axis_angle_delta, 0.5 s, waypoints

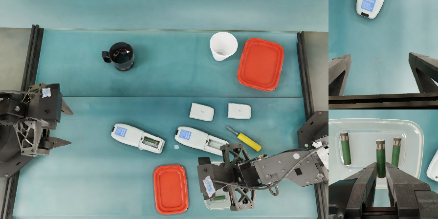R -94 -146 49, -3 22 -98, 99 13 0, 9. L 10 240 157, 2 -46 -89, -100 -4 0, 66. Camera -144 7 835, 29 1 -96, 2 -100 0

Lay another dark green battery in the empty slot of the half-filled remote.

right position: 1.9 5.0 4.0; rotation: -0.42 0.02 -0.91 8.6; gripper: 0.0
left position: 0.0 0.1 0.1; rotation: 0.95 -0.28 0.13 0.2; gripper: 6.7
